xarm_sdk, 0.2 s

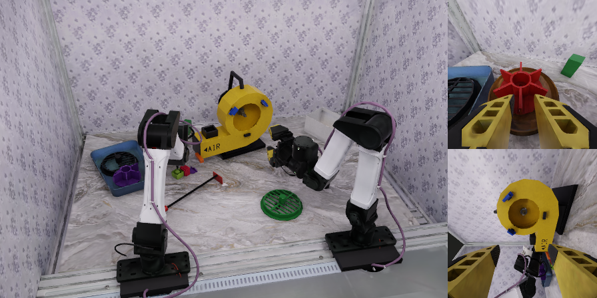R 345 -109 175, 95 30 0, 0 0 -100, 71. L 543 248 63, 89 29 -35, 31 -95 -2, 28. Camera -735 226 941, 80 -13 -58, -16 -99 0
right.set_servo_cartesian([344.7, -109.2, 174.7, -90.0, 0.0, -72.7])
right.set_gripper_position(652)
left.set_servo_cartesian([542.6, 247.9, 62.8, -176.7, -69.4, 14.7])
left.set_gripper_position(259)

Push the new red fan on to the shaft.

right.set_servo_cartesian([344.8, -109.1, 174.8, -90.0, 0.1, -72.7])
right.set_gripper_position(660)
left.set_servo_cartesian([540.2, 252.1, 52.3, -175.0, -69.0, 13.9])
left.set_gripper_position(254)
